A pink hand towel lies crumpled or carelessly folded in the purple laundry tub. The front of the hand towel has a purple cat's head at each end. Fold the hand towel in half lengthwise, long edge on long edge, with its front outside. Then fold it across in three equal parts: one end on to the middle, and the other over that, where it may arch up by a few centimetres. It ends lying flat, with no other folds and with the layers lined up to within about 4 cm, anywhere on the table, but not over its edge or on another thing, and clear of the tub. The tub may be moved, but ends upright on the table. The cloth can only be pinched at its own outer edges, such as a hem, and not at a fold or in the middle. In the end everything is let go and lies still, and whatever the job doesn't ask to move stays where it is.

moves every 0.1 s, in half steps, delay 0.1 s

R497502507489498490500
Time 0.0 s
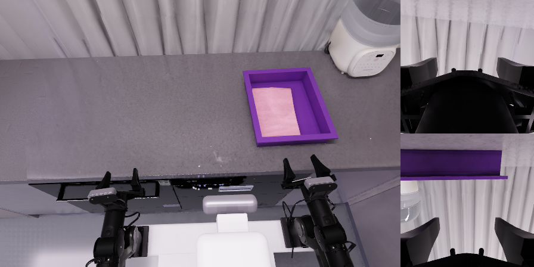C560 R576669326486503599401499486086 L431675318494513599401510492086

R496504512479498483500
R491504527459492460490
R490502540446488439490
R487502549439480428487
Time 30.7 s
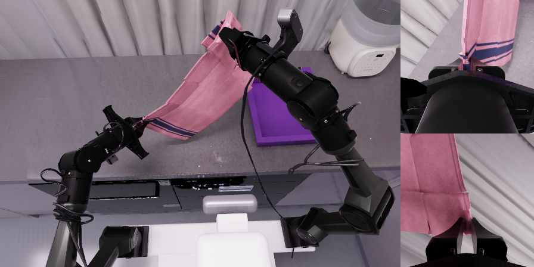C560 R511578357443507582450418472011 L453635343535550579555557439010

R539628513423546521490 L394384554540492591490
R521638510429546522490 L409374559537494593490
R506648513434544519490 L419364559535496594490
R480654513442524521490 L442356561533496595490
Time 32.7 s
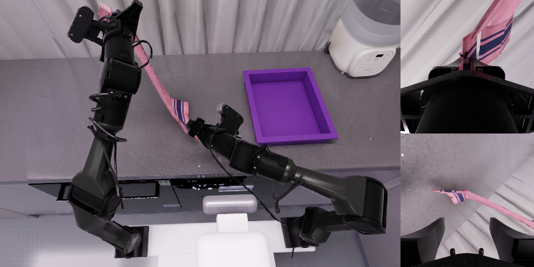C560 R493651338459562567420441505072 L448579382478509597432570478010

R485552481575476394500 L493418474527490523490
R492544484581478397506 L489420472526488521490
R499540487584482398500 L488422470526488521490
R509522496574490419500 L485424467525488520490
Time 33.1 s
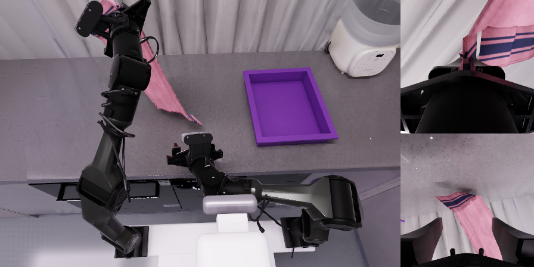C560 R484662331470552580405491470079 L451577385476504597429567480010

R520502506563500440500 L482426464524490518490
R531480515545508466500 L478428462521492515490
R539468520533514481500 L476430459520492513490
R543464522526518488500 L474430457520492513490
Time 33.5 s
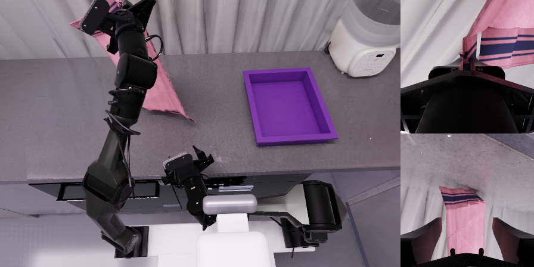C560 R481667329472543586409517461079 L452576386475501597427565480010

R546464523524518489500 L474432457519492511490
R545464521524518489500 L472434456519492511490
R545464521523518492500 L472434456519492511490
R542466521521518491500 L474440460517494511490
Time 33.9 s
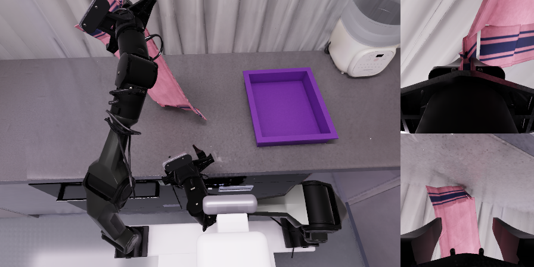C560 R482666330473541587409519462079 L452574385474500597426565481010

R540474517516518495500 L480454470513496508490
R533480514509516496500 L488470482509496506490
R525486510508512497500 L496488493
R519490507504508500500
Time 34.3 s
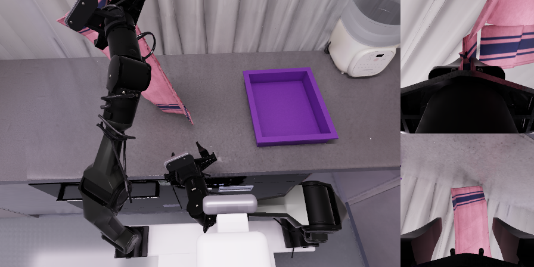C560 R485664331478537590408524468079 L449567380472492596424563483010

R512492504 L503504505
R506496501 L503506505
L502506503
L502504503
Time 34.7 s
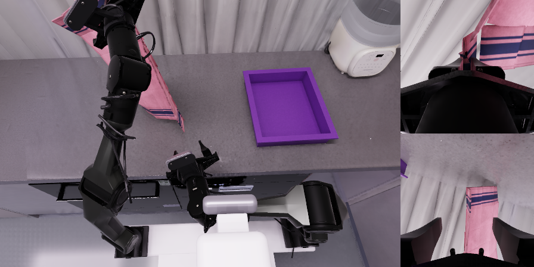C560 R486663332480535592408525471079 L449567380472491595424562483010

L502504503
L502504503
L502504503
L502504503
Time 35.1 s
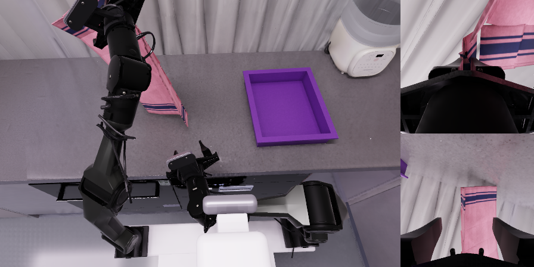C560 R486663332480535592408525471079 L449567380472491595424562483010

L502504503
L502504503
hold
hold
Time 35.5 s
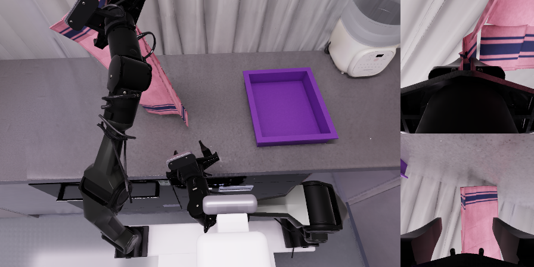C560 R486663332480535592408525471079 L449567380472491596424562483010

hold
hold
hold
hold
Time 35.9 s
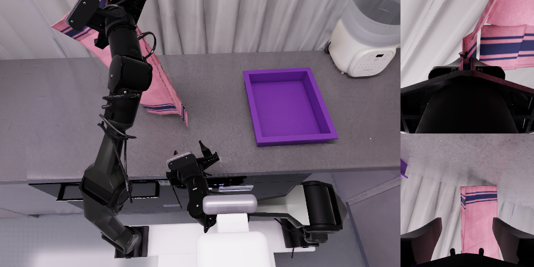C560 R486663332480535592408525471079 L449567381472492596424562483010

hold
hold
hold
hold
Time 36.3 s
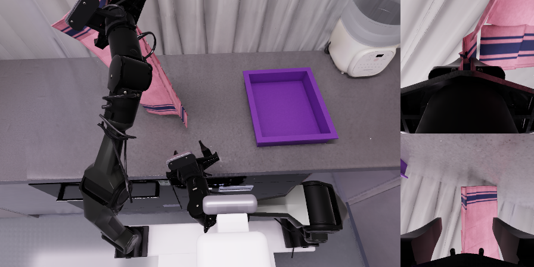C560 R486663332480535592408525471079 L449567381472492596424562483010

hold
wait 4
R495504518501504502500
R487510535503510501500
R469522577506520506505
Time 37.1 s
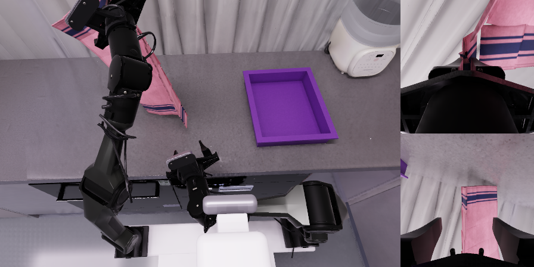C560 R486663333481535592407524472079 L449567381472492596424562483010

R457534614507526507505
R465536630509528506500
R476530632510528505500
R488518622509524503500
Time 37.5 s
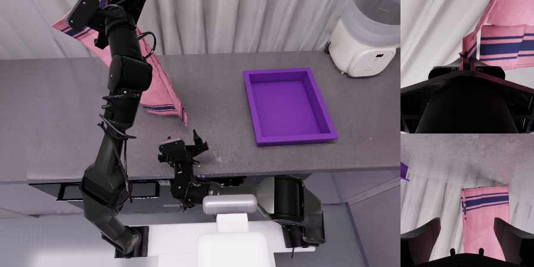C560 R480669349493531595404523485083 L449567381472492596424562483010

R500508614508520502500
R506498587507516500500
R506492565507510500500
R504486536504506500460
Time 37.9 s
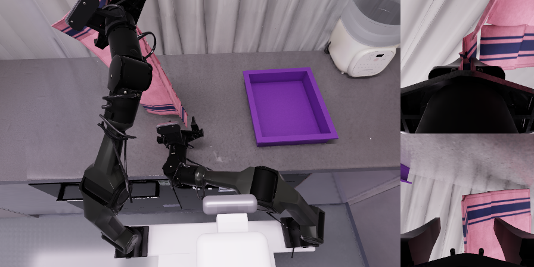C560 R479674366503528596403524496083 L449567381472492596424562483010

R502482518503502501460
R504478509502502503460
R504478507502502503460
R504480507502502503463
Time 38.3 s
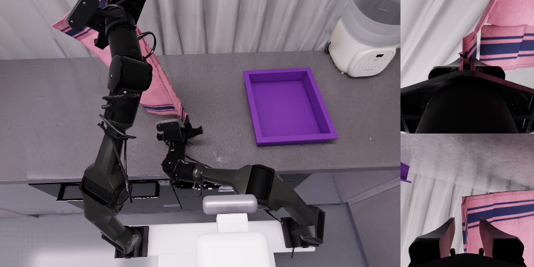C560 R479675368504527596403525497029 L449567381472492596424562483010

R504480507502502503480
R504484507502502503490
R505486504501502502490
R504490502501500502490
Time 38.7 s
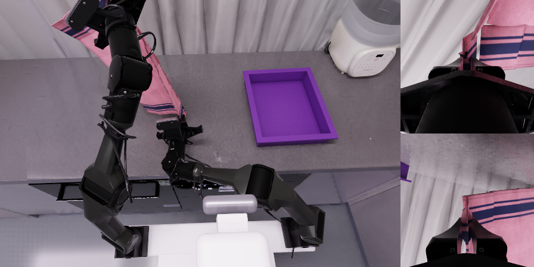C560 R479674369505526596403524498011 L449567381472492596424562483010

R503492501
R502494499
hold
hold
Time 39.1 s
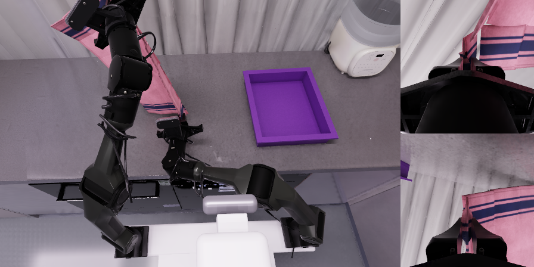C560 R479672369505526596403523498011 L449567381472492596424562483010

hold
hold
hold
R507496496497498492490 L497500495499502498490
